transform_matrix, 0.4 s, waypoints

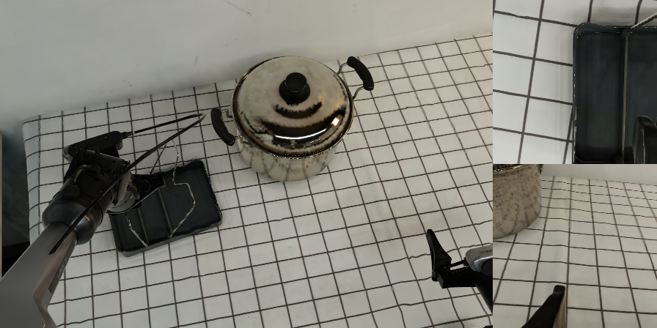R 170 -315 152, 93 -8 -37, -4 -99 12, 100. L 361 199 105, 28 4 -96, 13 -99 -1, 4. Camera 17 67 835, 44 -10 -89, -22 -98 0
right matrix: 0.375 -0.039 0.926 0.170 0.097 -0.992 -0.081 -0.315 0.922 0.120 -0.368 0.152; gripper: 0.100
left matrix: 0.952 0.132 0.277 0.361 0.125 -0.991 0.042 0.199 0.280 -0.006 -0.960 0.105; gripper: 0.004

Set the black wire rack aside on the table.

left matrix: 0.951 0.145 0.275 0.335 0.136 -0.989 0.050 0.199 0.279 -0.010 -0.960 0.137; gripper: 0.000
